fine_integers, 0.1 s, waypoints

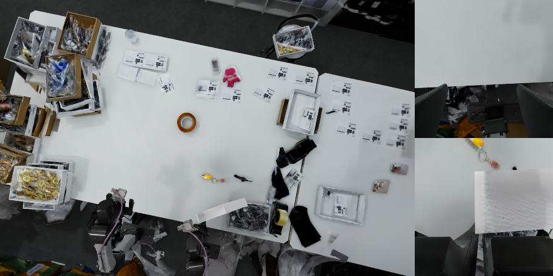R 261 -172 274, 70 8 -71, 56 -68 47, 4. L 280 272 307, 48 -2 -88, -2 -100 1, 87. Camera 658 -103 1503, 5 2 -100, 23 -97 0
26051,-17157,27363,24613,11301,10611,408,27957,27175,30712,30239,-249,7770,8700

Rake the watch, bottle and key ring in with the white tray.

24835,-16120,27928,24146,12395,8457,0,27961,27179,30734,30238,-254,7788,8700
